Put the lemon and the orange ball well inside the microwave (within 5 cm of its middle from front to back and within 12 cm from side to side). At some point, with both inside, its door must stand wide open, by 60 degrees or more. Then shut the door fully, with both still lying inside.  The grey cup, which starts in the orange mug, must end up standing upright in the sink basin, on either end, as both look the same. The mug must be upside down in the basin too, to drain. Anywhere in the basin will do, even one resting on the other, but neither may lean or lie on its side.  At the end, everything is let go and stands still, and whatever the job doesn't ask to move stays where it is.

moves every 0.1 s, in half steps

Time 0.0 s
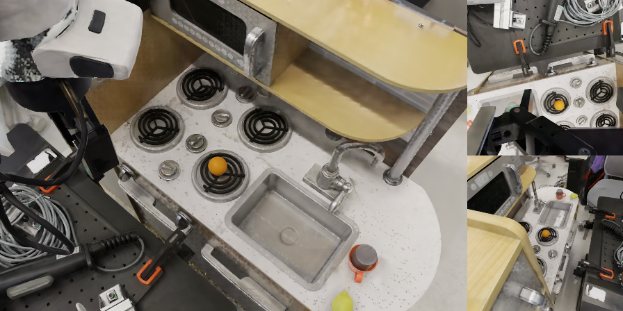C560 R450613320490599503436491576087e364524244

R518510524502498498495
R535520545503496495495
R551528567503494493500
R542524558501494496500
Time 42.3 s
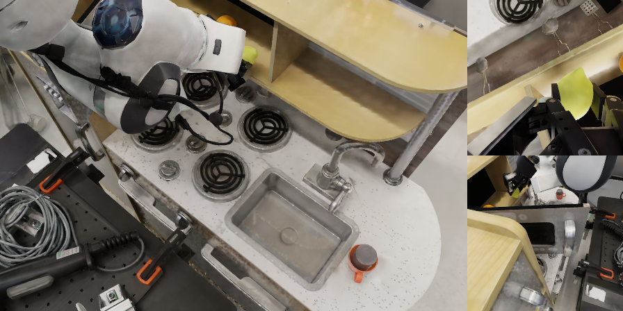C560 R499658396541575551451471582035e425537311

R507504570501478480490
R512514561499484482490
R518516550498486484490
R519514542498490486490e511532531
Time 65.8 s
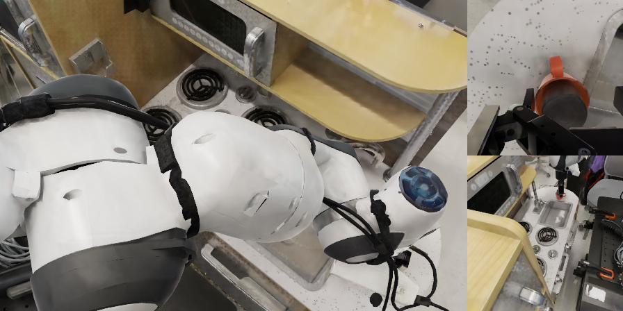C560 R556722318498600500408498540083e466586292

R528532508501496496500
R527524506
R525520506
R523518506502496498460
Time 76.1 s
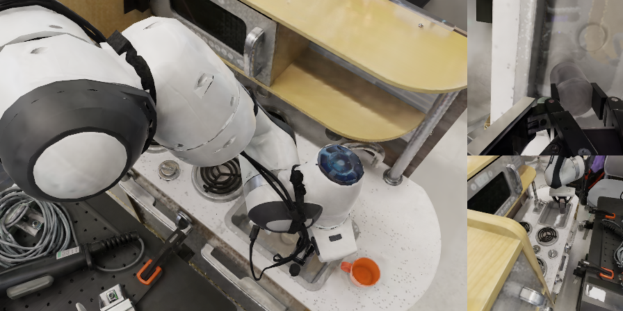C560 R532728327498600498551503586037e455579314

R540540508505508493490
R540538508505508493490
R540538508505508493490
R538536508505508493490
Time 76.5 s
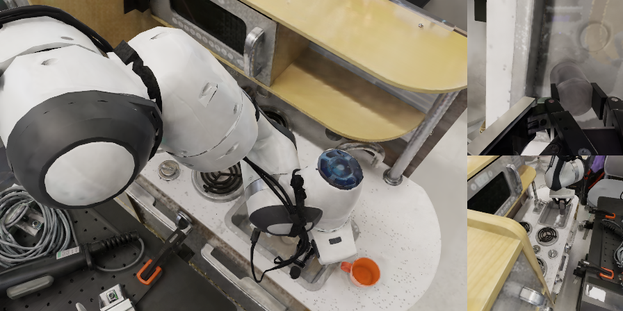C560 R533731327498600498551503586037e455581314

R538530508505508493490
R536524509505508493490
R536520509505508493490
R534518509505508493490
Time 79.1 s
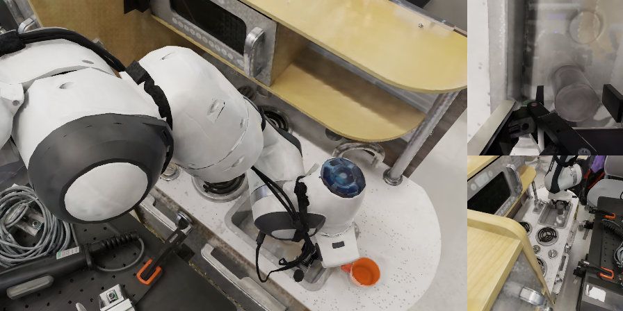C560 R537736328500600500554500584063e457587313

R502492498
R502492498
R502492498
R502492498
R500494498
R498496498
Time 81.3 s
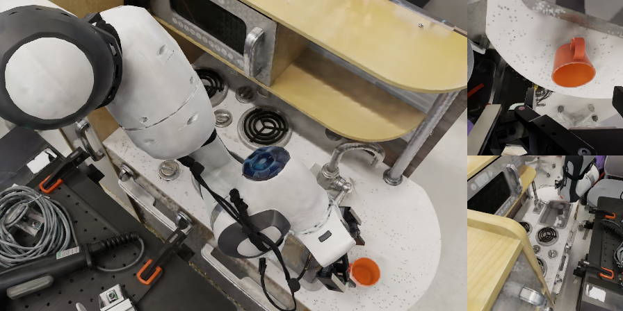C560 R554711313554582481533500594081e444583328

R522530511493490483500
R522530513493492483500
R523526515496492486500
R521520515496494490500
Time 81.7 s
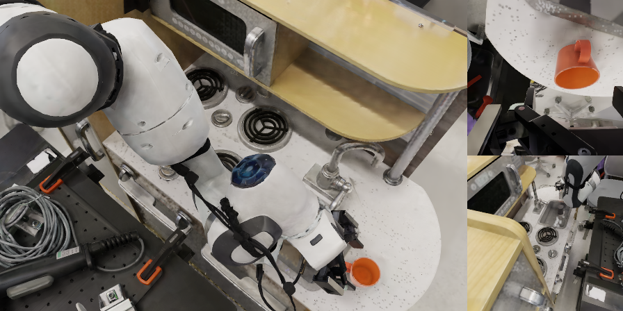C560 R554713312559579480531500595081e442588331

R521516517497494494500
R521512517499496496500
R519512517499496496500
R517514518
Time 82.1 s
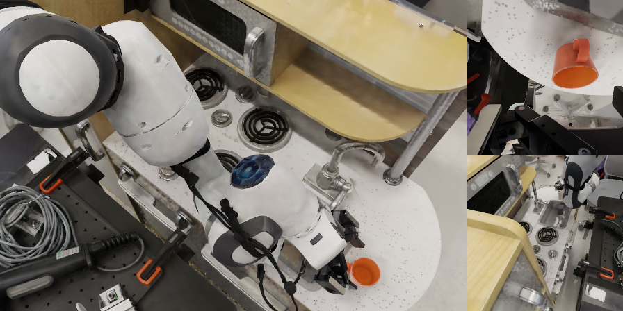C560 R555713313560578481531500595081e442590331

R514514514
R509514509
R507508503
hold
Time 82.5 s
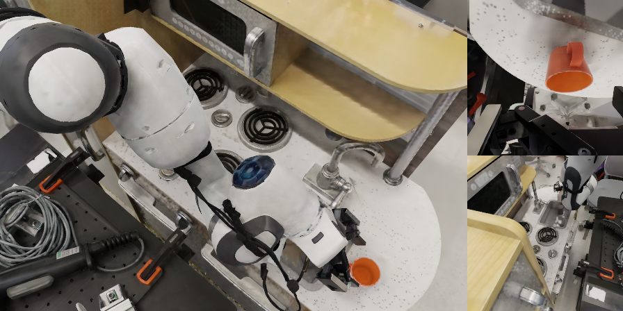C560 R556715314561577481530500596081e442593332

hold
R498496500
R496496501
R496496501
R496498499
R496498499
R496498499
R496498499
R496498499
R505526495
R515554492
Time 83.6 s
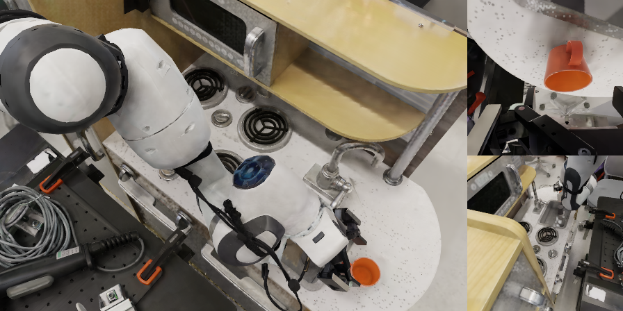C560 R557716314561577481529500596081e442594332

R519566491
R525572492
R530568495
R526552500
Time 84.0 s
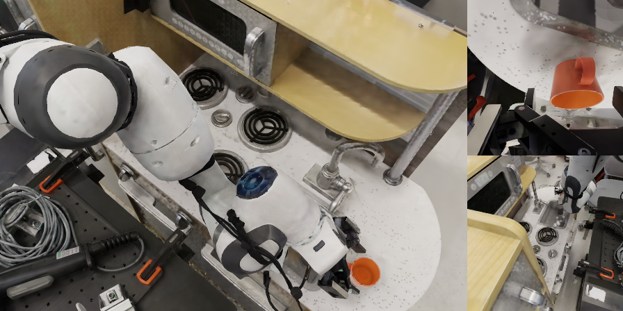C560 R558723312561577480529501596081e444600331

R523538502
R519528503
R515520504
R513518504502500502460
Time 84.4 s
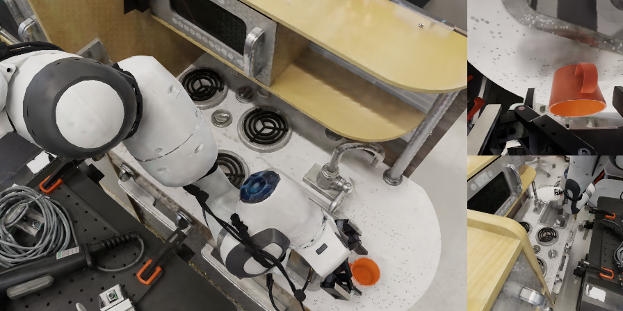C560 R560725312561577481529501596079e444603330

R511516502502500502460
R508516501502500502460
R508518501502500502460
R506516501500500502460
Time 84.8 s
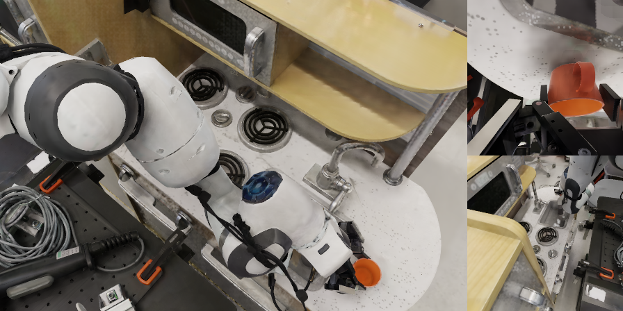C560 R561725312562577481529500596056e445603329

R502516502500500502460
R498516502500500502460
R494516501500500502460
R494516501
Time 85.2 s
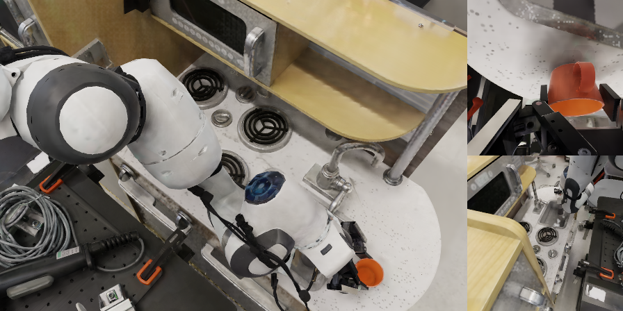C560 R562725312562576481529500596056e446603328

R492516501
R492516501
R492516501
R488496498506504511490
R481476497512508522490
R475476494522514535490
R468474491527518544490
R462476490528518550490
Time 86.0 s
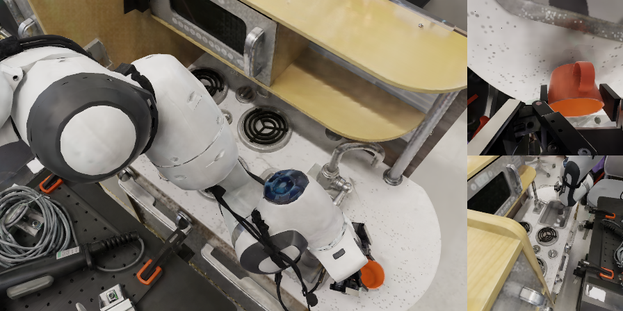C560 R562724311550585485538494592056e452594321

R458476490530516552490
R457478495530514550490
R457480497530514548490
R459482496530514546490
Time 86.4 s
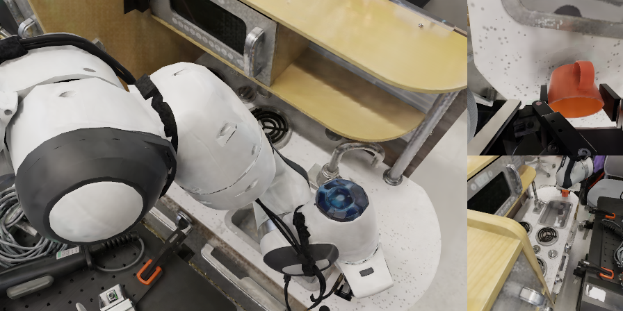C560 R558723309527596495550491586056e460583306

R459482498530514546490
R462484500529514544490
R464484500529514544490
R466484501529514544490
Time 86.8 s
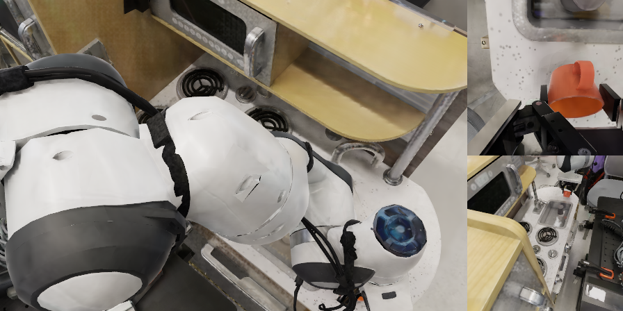C560 R554722307504600508560491580056e464580293

R468486501531514544490
R472488502531516542490
R476496504531518542490
R481508505531520540490
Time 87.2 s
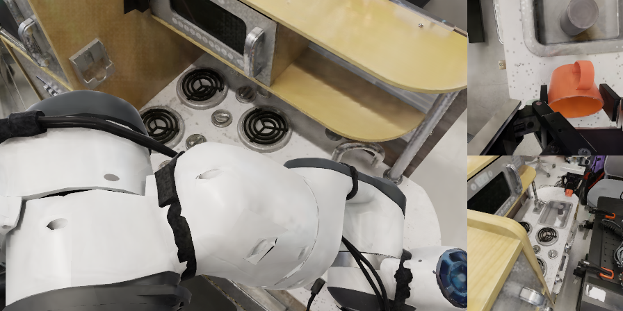C560 R551719306484596524569493572056e467583284

R483520509529522540490
R490530512524522535490
R494534515519522531490
R499536518517522528490
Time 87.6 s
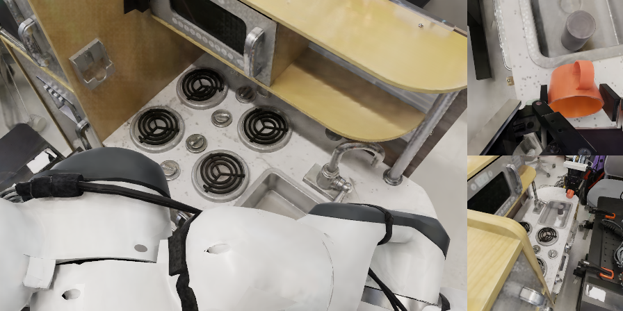C560 R549720305471587539577497564056e469593276

R499530520511518520490
R501524518506514513490
R501516518501508508490
R497510519499504504490
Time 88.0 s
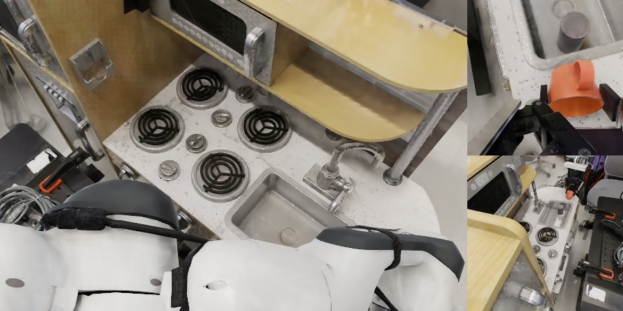C560 R550722305469584545580498560056e469601274

R493510517497504505490
R490510516497502505490
R490510512
R491510509
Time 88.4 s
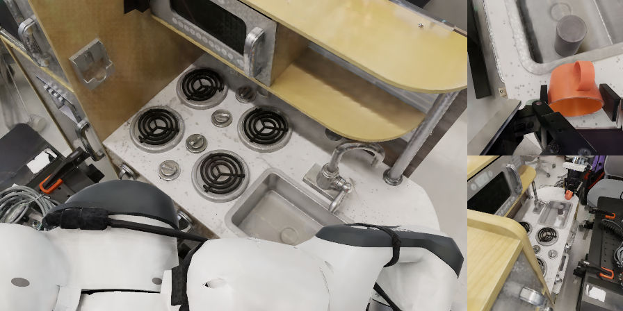C560 R550723307468583545581499559056e469602274

R492508503
R494508499
R495506495
R497506494
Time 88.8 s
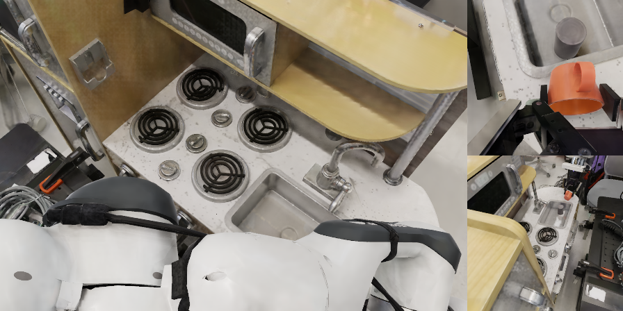C560 R549723308468583545581500559056e469602275

R497506494
R497506494
R497506494
R497504494
R497504494
R497502496
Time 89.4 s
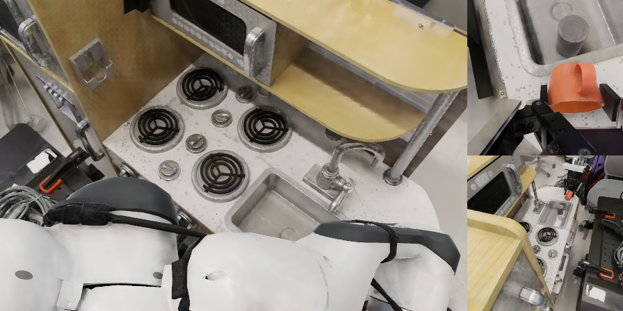C560 R549724307467584544581501559056e469603275

hold
hold
hold
hold
R500498502500500500515
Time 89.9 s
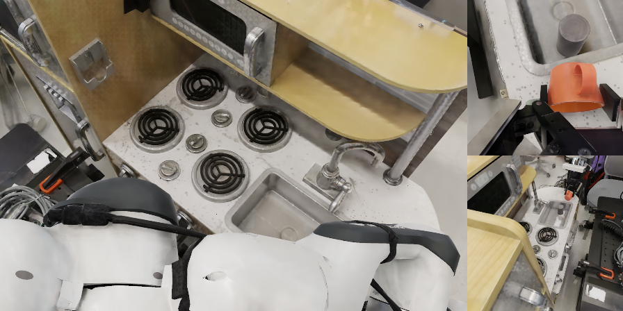C560 R549724307467584544581501559056e469603275

R500498502500500500515
R500498502500500500515
R502496502500500498509
R506490501
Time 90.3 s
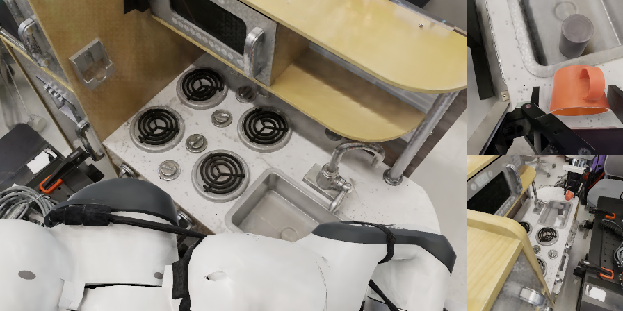C560 R548725307467583544581501559071e469603275

R508488499
R508488499
R506488499
R502490500
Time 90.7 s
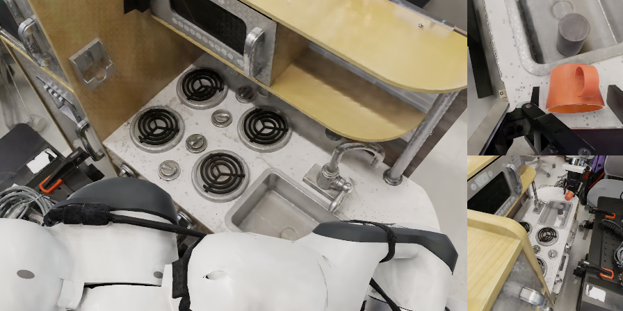C560 R549724307468584544581500559071e469603275

R498494500
R496498499
R494502499489500492500
R494504499475500484500
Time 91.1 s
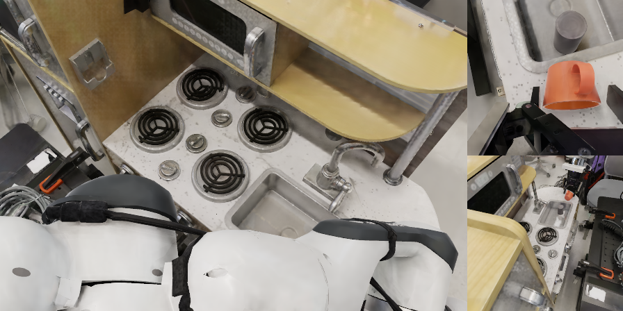C560 R550725307471586542581499558071e469600276

R492502499464498477500
R486494500457498474500
R484490499453500473500
R481488495453502473500
